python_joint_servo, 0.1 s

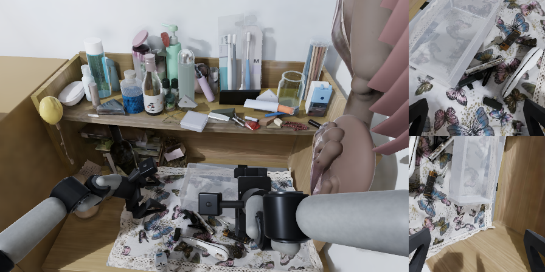R joints -127 37 -116 -121 61 31 5, 389 -55 315, 65 13 -75, 75 7 66, 89. L joints -11 65 -12 -120 32 24 -51, 476 169 183, 29 -73 -61, -93 -36 0, 89. Camera 29 19 803, 76 4 -65, 7 -100 2
right.servo_j([-2.220, 0.640, -2.029, -2.111, 1.064, 0.543, 0.094])
right.gripper.move(0.089)
left.servo_j([-0.192, 1.129, -0.212, -2.095, 0.550, 0.420, -0.896])
left.gripper.move(0.089)

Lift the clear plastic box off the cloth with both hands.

right.servo_j([-2.031, 0.603, -1.887, -2.119, 1.033, 0.625, 0.093])
